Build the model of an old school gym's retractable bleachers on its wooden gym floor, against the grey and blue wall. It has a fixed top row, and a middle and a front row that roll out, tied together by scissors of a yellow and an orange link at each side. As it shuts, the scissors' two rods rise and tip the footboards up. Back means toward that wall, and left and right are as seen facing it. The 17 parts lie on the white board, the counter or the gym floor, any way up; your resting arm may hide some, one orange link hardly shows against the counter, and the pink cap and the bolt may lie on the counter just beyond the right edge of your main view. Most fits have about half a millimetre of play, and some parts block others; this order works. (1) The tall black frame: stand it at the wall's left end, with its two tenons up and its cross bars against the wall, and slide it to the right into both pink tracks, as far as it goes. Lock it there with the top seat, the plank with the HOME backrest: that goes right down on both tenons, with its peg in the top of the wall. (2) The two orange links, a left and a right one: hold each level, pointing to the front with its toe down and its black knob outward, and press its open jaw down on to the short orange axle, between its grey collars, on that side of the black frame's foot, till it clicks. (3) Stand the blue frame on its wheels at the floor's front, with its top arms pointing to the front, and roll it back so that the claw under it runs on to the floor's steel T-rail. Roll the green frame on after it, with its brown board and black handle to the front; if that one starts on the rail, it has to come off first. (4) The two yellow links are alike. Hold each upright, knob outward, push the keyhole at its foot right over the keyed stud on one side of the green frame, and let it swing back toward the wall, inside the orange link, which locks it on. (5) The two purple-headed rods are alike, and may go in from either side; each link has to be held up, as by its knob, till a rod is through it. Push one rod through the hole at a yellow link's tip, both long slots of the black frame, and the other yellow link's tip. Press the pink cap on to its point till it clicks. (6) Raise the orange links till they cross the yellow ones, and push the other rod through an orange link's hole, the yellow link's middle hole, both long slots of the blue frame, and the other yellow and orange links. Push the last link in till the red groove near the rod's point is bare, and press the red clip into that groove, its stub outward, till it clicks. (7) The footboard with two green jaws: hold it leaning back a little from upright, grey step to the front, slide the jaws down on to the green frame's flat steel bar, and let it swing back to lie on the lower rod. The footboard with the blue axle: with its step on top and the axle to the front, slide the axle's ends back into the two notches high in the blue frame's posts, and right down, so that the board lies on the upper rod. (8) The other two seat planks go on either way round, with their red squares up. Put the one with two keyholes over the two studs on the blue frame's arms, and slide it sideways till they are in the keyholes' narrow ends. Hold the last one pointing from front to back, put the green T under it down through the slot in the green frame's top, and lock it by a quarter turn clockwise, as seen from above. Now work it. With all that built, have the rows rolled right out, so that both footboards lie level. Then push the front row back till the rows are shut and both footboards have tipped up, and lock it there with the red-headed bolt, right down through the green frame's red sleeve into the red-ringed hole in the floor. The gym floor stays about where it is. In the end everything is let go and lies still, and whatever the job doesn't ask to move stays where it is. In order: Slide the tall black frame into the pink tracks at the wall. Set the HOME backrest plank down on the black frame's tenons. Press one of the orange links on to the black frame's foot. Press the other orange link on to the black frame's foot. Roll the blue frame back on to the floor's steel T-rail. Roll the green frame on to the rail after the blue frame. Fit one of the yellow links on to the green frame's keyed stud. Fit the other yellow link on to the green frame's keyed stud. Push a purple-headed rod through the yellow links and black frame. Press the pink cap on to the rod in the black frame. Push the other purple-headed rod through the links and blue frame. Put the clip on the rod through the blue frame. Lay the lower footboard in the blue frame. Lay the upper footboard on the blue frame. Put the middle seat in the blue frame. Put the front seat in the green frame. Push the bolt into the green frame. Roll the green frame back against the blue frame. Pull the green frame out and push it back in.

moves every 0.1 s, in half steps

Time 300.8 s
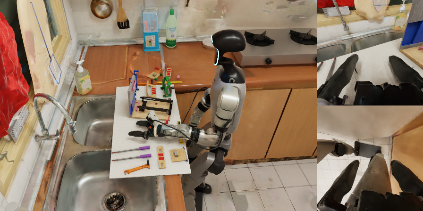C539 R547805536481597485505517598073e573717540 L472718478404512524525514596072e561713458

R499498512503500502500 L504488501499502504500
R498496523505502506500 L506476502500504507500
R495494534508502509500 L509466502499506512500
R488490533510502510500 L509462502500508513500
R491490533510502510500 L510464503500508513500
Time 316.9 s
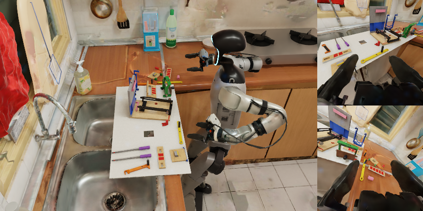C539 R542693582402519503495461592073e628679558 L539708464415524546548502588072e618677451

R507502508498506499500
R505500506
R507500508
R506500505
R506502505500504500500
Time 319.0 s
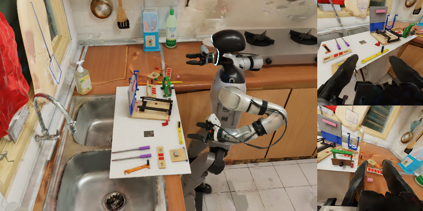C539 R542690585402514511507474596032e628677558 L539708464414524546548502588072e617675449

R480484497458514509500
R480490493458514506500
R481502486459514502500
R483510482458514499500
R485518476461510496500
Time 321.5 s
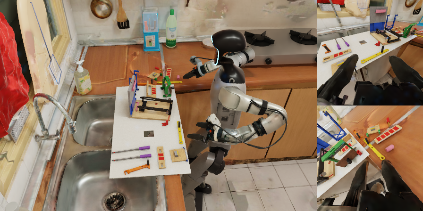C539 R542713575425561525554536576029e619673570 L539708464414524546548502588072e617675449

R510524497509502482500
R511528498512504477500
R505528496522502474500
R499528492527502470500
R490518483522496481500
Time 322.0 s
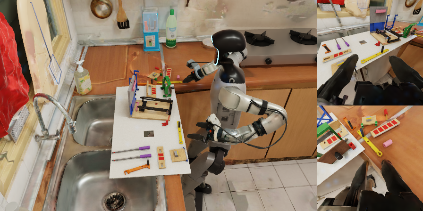C539 R542719574438570535561515578029e609673576 L539708464414524546548502588072e617675449

R490510477513494490500
R488506476508492496500e454494518
R480500473508488499500e452500517
R482500471507488498500
R484502468507488498500
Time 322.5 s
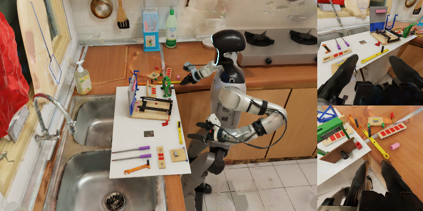C539 R537719570438569537557508581029e599675580 L539708464414524546548502588072e617675449

R492506474505490496500
R496506472502488497500
R490498470502486501500
R481492466499482504500
R482490464499480504500
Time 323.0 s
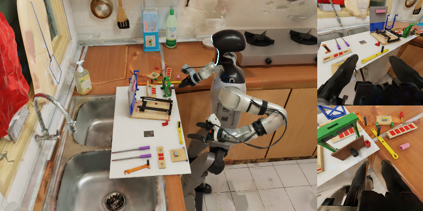C539 R535720565435569532552508585029e598684579 L539708464414524546548502588072e617675449

R482490464499482504500e489530494
R480490463500482507500
R483490472501486506500
R488492473501486506500
R485488469500486507500
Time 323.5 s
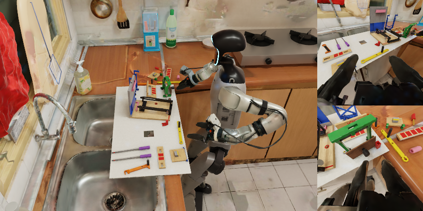C539 R531719559431568525544512589029e595689578 L539708464414524546548502588072e617675449

R485488464500482507500
R482486464500482507500e482520494
R483486465501482508500e477506500
R485488464500482507500
R488490469498486506500
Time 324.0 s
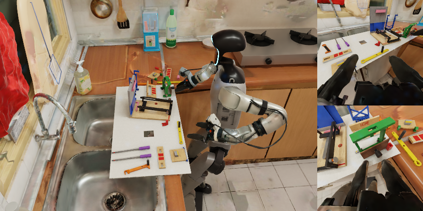C539 R528718553427566516535515593029e592695576 L539708464414524546548502588072e617675449

R488488469500486507500
R488488466498486506500
R487486463500484507500e478512496
R489486462500482507500
R490488460498482506500
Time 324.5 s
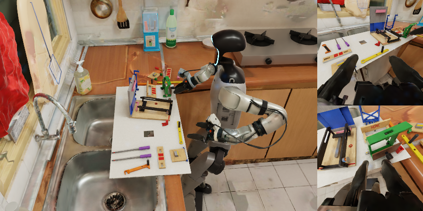C539 R525717547424564509527518595029e588697575 L539708464414524546548502588072e617675449

R490486460498482506500
R492488467498486506500
R491488468500488507500
R488486469503488510500
R485482466503488512500e470502497
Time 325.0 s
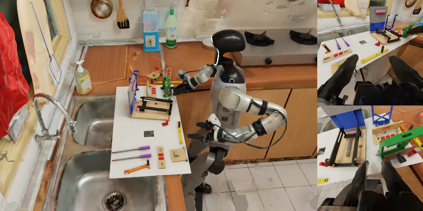C539 R523715540421561500517522596029e583700573 L539708464414524546548502588072e617675449

R487482468504488511500e468500499
R487482468504488511500
R488482466503488510500
R489486474503490510500
R486484479506494512500
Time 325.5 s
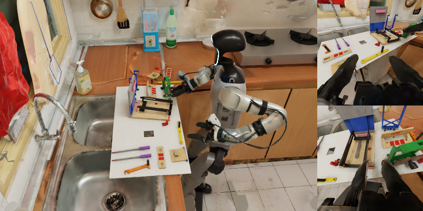C539 R521712534418557495509522597029e578701572 L539708464414524546548502588072e617675449

R480482483509498514500
R476480482511500516500
R478482486510500513500
R481484486512500511500
R482484487510500510500
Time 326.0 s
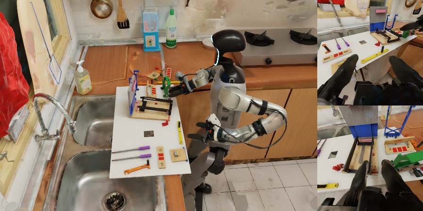C539 R517710530414551497508518598029e572704568 L539708464414524546548502588072e617675449

R484486488509500512500
R488488493507500510500
R488492496507502508500
R485494496509502504500
R484498495509502504500
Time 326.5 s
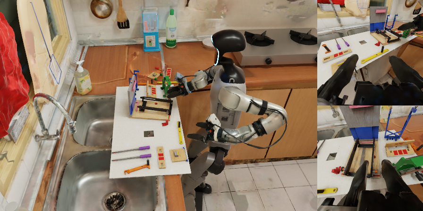C539 R514709529413549501509514599029e568705565 L539708464414524546548502588072e617675449

R485498496509502504500
R487498498509502504500
R488496496509502504500
R488496496508502506500
R488494496506502505500
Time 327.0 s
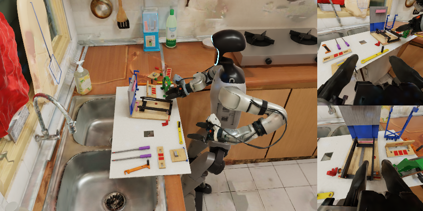C539 R512711528413550505511510599029e566706562 L539708464414524546548502588072e617675449

R488492496506502505500
R488490496506502505500
R490490500506502505500
R489490502508502506500
R490490503508502506500
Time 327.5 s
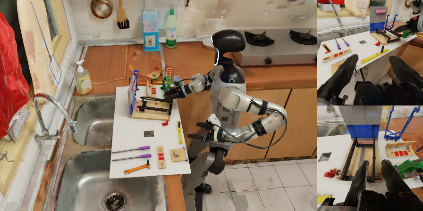C539 R511712528413550507512508599029e567710558 L539708464414524546548502588072e617675449

R490490500508502506500
R490492500506502505500
R490492500506502505500
R492492501506502505500e499510474
R491492498506500505500e498508476
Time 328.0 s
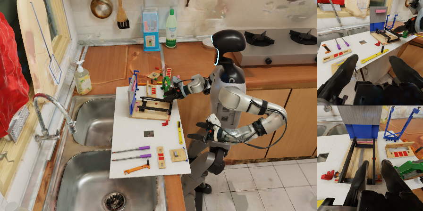C539 R510712528413549510514505599029e568713553 L539708464414524546548502588072e617675449

R490492500506500505500
R491492498506500505500
R494492495
R495490494
R496490492504498505500
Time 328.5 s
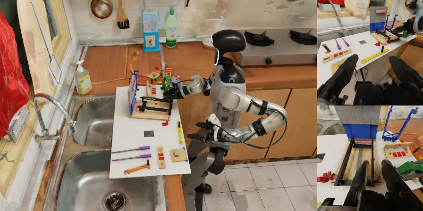C539 R509713528414549512516503599029e568713551 L539708464414524546548502588072e617675449

R496488492502498504500
R496488492502496504500
R496490499
R499496502
R500496497
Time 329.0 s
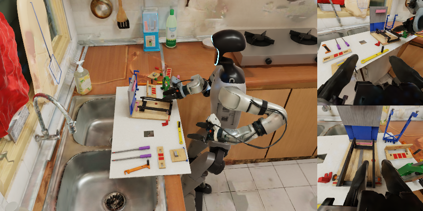C539 R509712528413548512515502599029e567714550 L539708464414524546548502588072e617675449

R500496497
hold
hold
R493502500
R487506500
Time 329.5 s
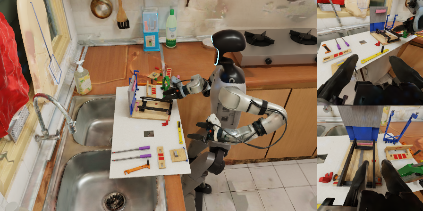C539 R508711527413547511514502599029e567714549 L539708464414524546548502588072e617675449

R485510504
R484512505
R486510505e507506488
R486510505e508508486
R490510507
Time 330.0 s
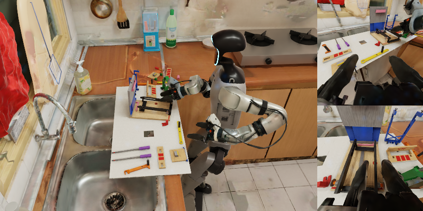C539 R505713527412547511514503599029e567714548 L539708464414524546548502588072e617675449

R490510507
R491510506
R491508506
R492506504e506504489
R492506504e505506486
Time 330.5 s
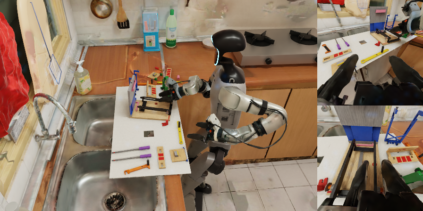C539 R504714528412547511514503599029e567714548 L539708464414524546548502588072e617675449

R492508504
R494508505
R495508504
R495506504
R493504502
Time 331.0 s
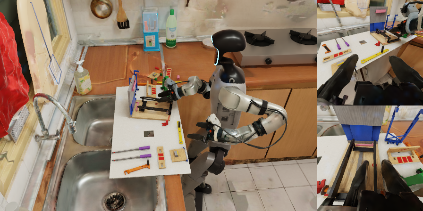C539 R503715528413547511514503599029e567715546 L539708464414524546548502588072e617675449

R493504502
R493504502e504504491
R493504502e504504491
R495506504
R496508505
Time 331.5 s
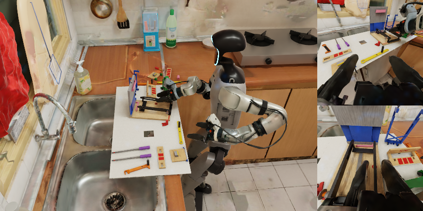C539 R501715529412547511514503599029e567715545 L539708464414524546548502588072e617675449

R496508502
R496506502
R498504503
hold
hold
hold
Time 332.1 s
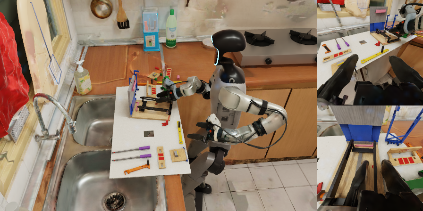C539 R501715529413547511514503599029e567715545 L539708464414524546548502588072e617675449

R500502500499500502471
R500502500499500502471
R500502500500500500485
R501502498500500500495
R501502498500500500495
R500502500500500500495
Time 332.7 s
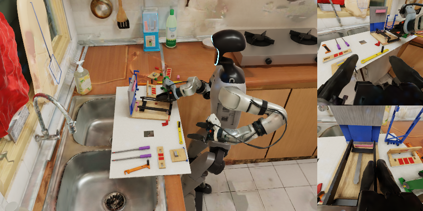C539 R501715529412547511515503599006e567715546 L539708464414524546548502588072e617675449

hold
hold
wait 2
R501490498 L498498506499504504460
R501478498 L493494512500510507460
R502466501 L491494518498514509466
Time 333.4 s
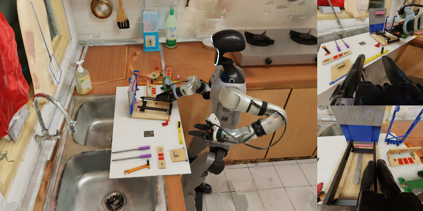C539 R501714529413548511514502599006e567715545 L538707465415521548550504587034e617677448

R500458500 L492494521498516509485
R500458500 L493496520498514509495
R503468502504498511495 L491494526498518513500
R506474505510496520495e514506511 L490494530496522515500
R510478507515496526495e531508525 L491494533497524518500
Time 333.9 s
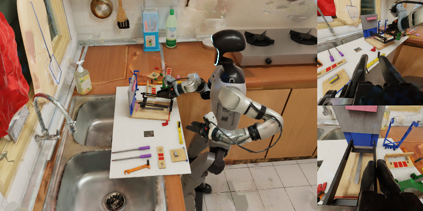C539 R501709529411545512513500599006e565714544 L535706470420515558559509580025e614681445

R505478504509498522495 L494496521497516510500
R500474503512496521495 L496496522497516510500e481514478
R497470500513494522495 L494494528495520514500e476516475
R498470503518494526495 L492492531495524516500
R496466499518494526495 L490492530494522518500
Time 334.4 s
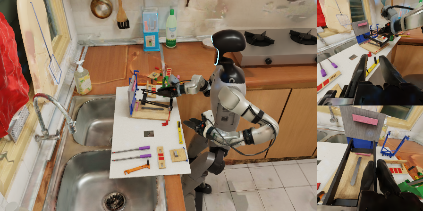C539 R502706530405530511509491599006e568714550 L534704476428509569569518570025e609686441

R494460501520494527495 L493492532494524518500
R493460500518494526495 L494494528494522518500
R493456500518494526495 L495494526492524517500
R494454498520492527495 L496494529491524518500
R496454499518492526495 L497494528491522516500
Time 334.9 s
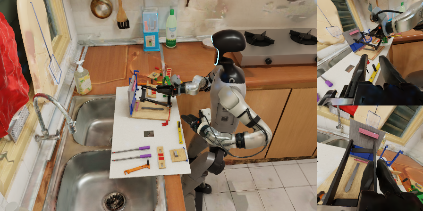C539 R500700530401512508504474597006e568710557 L532702482442504581578533554025e602692437

R497454498518492526495 L496496525490522517500
R496450495517492528495 L496496525488522519500
R496452495517494528495 L496496525491522518500
R500452493517492528495 L496496525490520517500
R502452491518492526495e487472528 L495496524488522519500
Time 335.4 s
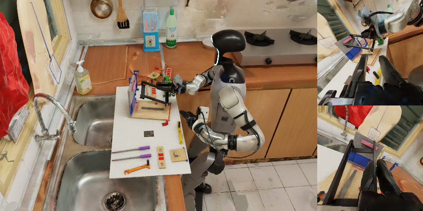C539 R500693528400496500502461592006e567706563 L531701488455503589580547538025e594696435

R502454494518492526495 L496496522488520519500
R504454491518490526495 L496498519487520520500
R506454489520490527495 L494498521486520522500
R505456486518490526495 L494498518487518520500
R509456484517490528495 L494498518486518519500
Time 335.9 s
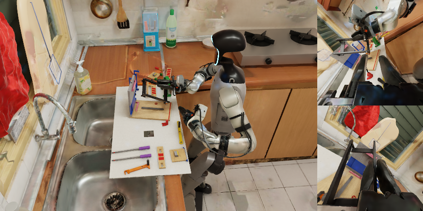C539 R501687525402482489500447585006e565701568 L530701492468506595576561522025e586699433

R510458483518488529495 L494498518483520522500
R508462486516490525495 L494498515486518519500
R509466484520490527495 L492498514484518521500
R512466481524490528495 L489498514482518524500
R511470486519492524495 L490498513486514522500
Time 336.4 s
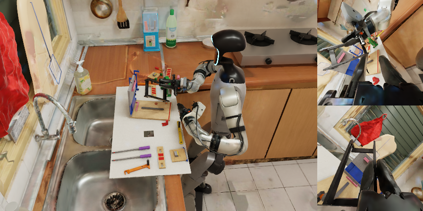C539 R503682520408470476501434575006e564696571 L528700496480513597567574504025e577700432

R512474481519490524495 L487498510484514521500
R513478480524488528495 L484496511481518526500
R509478484519492524495 L486496509484514521500
R505480494508496516495 L485498506483512522500
R502482501500500510495 L481496508481512526500
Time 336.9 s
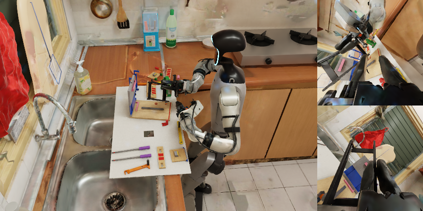C539 R505682517413465465503426567006e563694572 L526700498488523597555583488025e569699432

R499480504498502509495 L474492508475516534500
R498480506498502509495 L471492506473514532500
R498480506498502509495 L468492503472514534500
R498482506500502507495 L466490502474512535500
R499486504 L464486501475510534500
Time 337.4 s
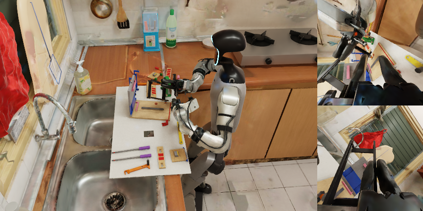C539 R504680517414463465505426567006e563694572 L520699499491539592531589465025e557696432

R500492503 L464486498476506532500
R500496500 L470486497482504524500
L471484496483502522500
L468480496485502524500
L468478496484502525500
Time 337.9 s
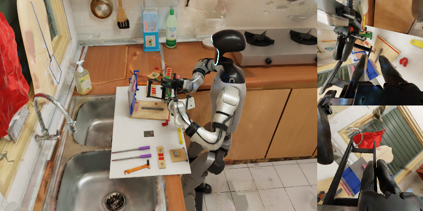C539 R504679517414462466506426567006e563693572 L516697499488549586515587453025e551693432

L475482496488500519500
L475482496490500517500
L475480496492498517500
L474478495491498518500
L476478495491498516500
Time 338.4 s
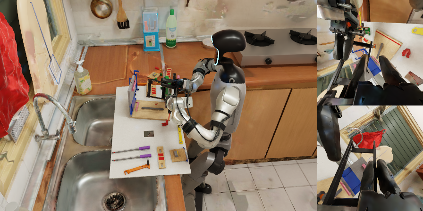C539 R504679517414462466506426567006e563693572 L512695499483555582505583445025e547690433

L475478496492500517500
L478480496494500515500
L480480497495498514500
L482478497495498514500
L482478497496498512500
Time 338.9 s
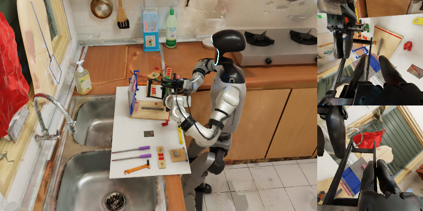C539 R504679517414462466506426567006e563693572 L510694498480558579499580441025e545688433

L482478497496498512500
L484478498497498510500
L482480497497498510500
L484480498497498510500
L484480498497498510500
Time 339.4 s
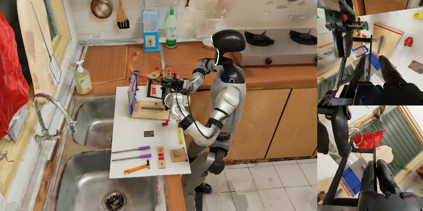C539 R504679517414462466506426567006e563693572 L508693498478559577496579438025e544687434

L484480498498498509500
L484480498498498509500
L484480498498498509500
L487480498498498509500
L487480498500498510500
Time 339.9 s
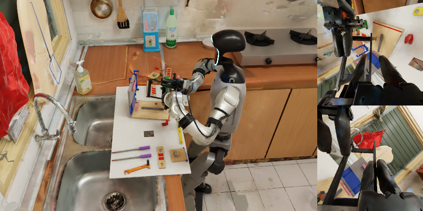C539 R504679517414462466506426567006e563693572 L507692498477561576494577437025e543686434

L485480496499498512500
L484478498499498512500
L484474498499498512500
L484476498500496510500
L487480498500496507500
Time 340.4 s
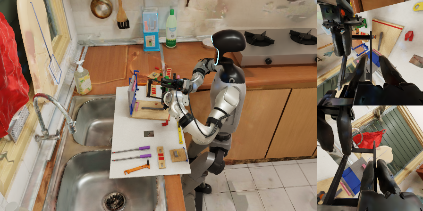C539 R504679517414462466506426567006e563693572 L506691497475561575492576435025e542685434

L488480499501498506500
L490480500502498507500
L492482501502500507500
L492482501502498507500
L492484501
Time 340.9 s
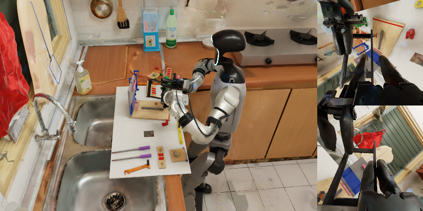C539 R504679517414462466506426567006e563693572 L506690497473561575491575435025e542685434

L493490500
L497494500
hold
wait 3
L496506509
L490516520
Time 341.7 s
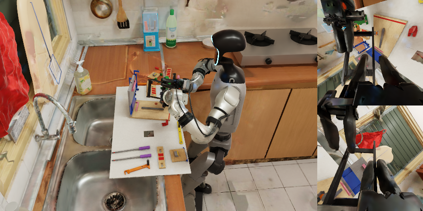C539 R504679517414462466506426567006e563693572 L505689498471560575490576435025e541685435

L488522526501502498500
L489524522
L491522518
L496516512
L497512510
